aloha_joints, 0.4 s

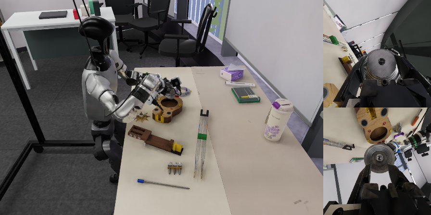R joints -66 -62 22 -11 -59 -74 20, 289 -44 202, 36 70 -62, -71 63 30, 38. L joints -38 22 -9 21 -89 54 -45, 315 -3 178, 26 -87 41, -41 29 86, 62. Camera 257 -963 768, 1 81 -59, 100 -2 0
[-0.657, 0.386, -0.163, 0.374, -1.556, 0.946, -0.784, 0.76, -1.146, -1.087, 0.379, -0.193, -1.031, -1.293, 0.356, 0.47]

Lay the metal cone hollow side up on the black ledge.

[-0.657, 0.386, -0.163, 0.374, -1.556, 0.946, -0.784, 0.51, -1.172, -1.054, 0.381, -0.217, -1.086, -1.312, 0.351, 0.45]
